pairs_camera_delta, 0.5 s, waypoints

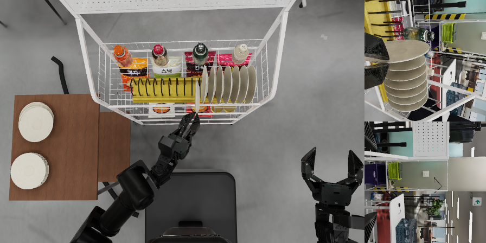R 426 61 715, 9 -99 10, 100 8 -5, 94. L 46 -22 931, 46 -77 43, 89 38 -26, 4. Camera 1097, -4 -10 -99

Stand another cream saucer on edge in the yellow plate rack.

R: position x=+0 y=+0 z=+0 | L: position x=-1 y=-51 z=+38 rotation rx=+0.2 ry=-0.2 rz=-0.4 grip=-4
